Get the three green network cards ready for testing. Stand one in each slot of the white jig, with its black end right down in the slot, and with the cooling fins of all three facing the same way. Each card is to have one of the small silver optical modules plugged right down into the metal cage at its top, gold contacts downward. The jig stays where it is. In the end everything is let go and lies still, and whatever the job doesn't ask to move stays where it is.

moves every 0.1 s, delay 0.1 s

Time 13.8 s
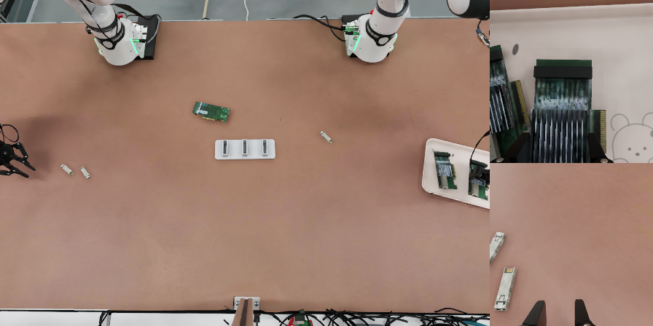C570 R302747328557571459441500419027e332618412 L691747320508598520594499466049e638623400

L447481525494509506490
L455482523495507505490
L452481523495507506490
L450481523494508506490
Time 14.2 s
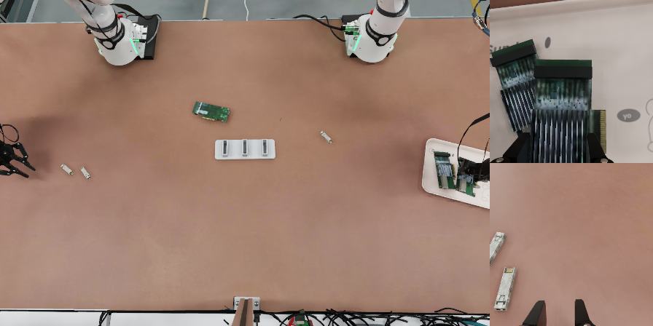C570 R302747328557571459441500419027e332618412 L680745322506599514592500460049e635616406

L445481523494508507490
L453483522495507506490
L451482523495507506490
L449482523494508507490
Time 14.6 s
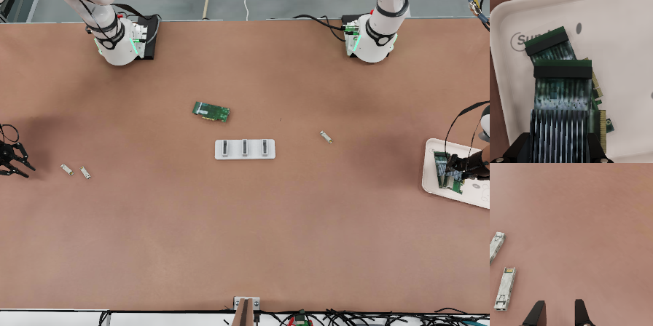C570 R302747328557571459441500419027e332618412 L669742324504600509589501454049e632610412

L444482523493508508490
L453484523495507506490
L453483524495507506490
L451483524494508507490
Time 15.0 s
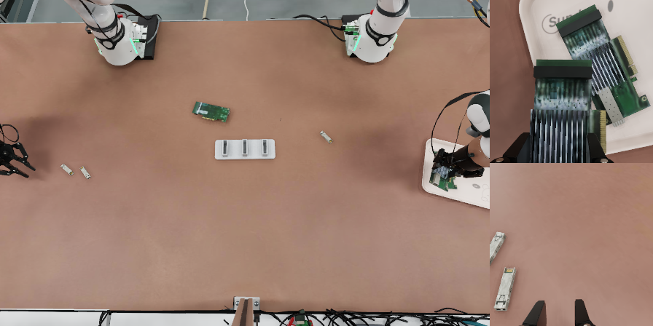C570 R302747328557571459441500419027e332618412 L657740325500600504586502449049e630605417

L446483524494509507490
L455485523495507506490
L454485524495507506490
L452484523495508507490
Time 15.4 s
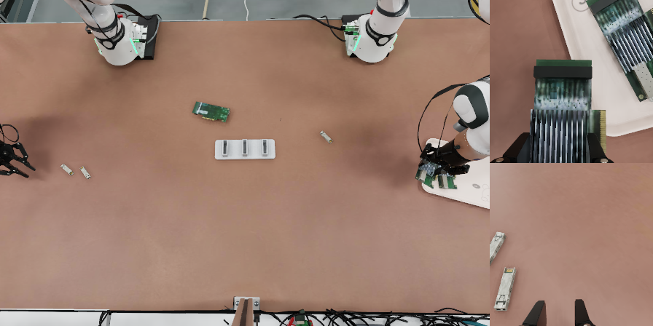C570 R302747328557571459441500419027e332618412 L645738327495600499582503443049e628602422

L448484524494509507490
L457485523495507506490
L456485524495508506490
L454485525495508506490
